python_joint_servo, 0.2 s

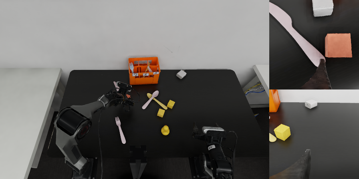R joints -4 0 2 -2 24 1, 170 -314 118, 92 -10 -39, -8 -100 5, 100. L joints -31 100 -57 10 21 -17, 356 104 49, 42 -18 -89, -43 -90 -2, 57. Camera -97 46 880, 54 0 -84, -1 -100 0
right.servo_j([-0.072, -0.004, 0.036, -0.043, 0.414, 0.013])
right.gripper.move(0.100)
left.servo_j([-0.536, 1.750, -0.987, 0.179, 0.372, -0.300])
left.gripper.move(0.057)

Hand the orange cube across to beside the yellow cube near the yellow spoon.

left.servo_j([-0.523, 1.788, -0.997, 0.178, 0.322, -0.311])
